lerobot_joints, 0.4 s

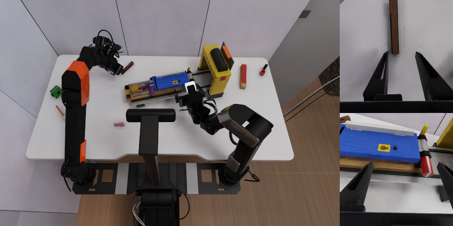R joints 42 98 -27 -53 -29 1, 349 -131 120, 93 20 -31, 25 -96 12, 97. L joints -10 135 -120 43 -16 24, 514 195 48, 38 -34 -86, -62 -78 3, 40. Camera -178 -37 896, 46 -2 -89, -1 -100 2
{"right_j1.pos": 41.6, "right_j2.pos": 98.4, "right_j3.pos": -27.3, "right_j4.pos": -53.3, "right_j5.pos": -28.5, "right_j6.pos": 0.9, "right_grip.pos": 100, "left_j1.pos": -10.3, "left_j2.pos": 135.3, "left_j3.pos": -119.6, "left_j4.pos": 43.3, "left_j5.pos": -15.9, "left_j6.pos": 24.2, "left_grip.pos": 41}

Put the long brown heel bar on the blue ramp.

{"right_j1.pos": 41.6, "right_j2.pos": 98.4, "right_j3.pos": -27.3, "right_j4.pos": -53.3, "right_j5.pos": -28.5, "right_j6.pos": 0.9, "right_grip.pos": 100, "left_j1.pos": -9.5, "left_j2.pos": 135.6, "left_j3.pos": -118.2, "left_j4.pos": 42.6, "left_j5.pos": -14.3, "left_j6.pos": 23.8, "left_grip.pos": 42}
